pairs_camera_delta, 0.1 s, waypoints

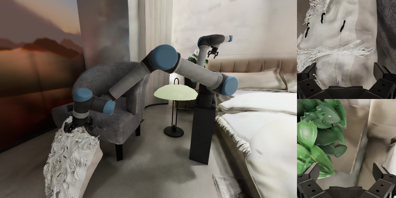R 961 -634 1845, -13 80 59, 99 16 0, 85. L -423 196 725, -38 76 52, 69 -14 71, 85. Camera 664, 0 -97 -24

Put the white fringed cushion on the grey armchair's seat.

R: position x=-1 y=+0 z=+0 rotation rx=+0.3 ry=+0.0 rz=-0.3 grip=+1 | L: position x=-5 y=+3 z=+1 rotation rx=-0.6 ry=-0.3 rz=+1.1 grip=-1
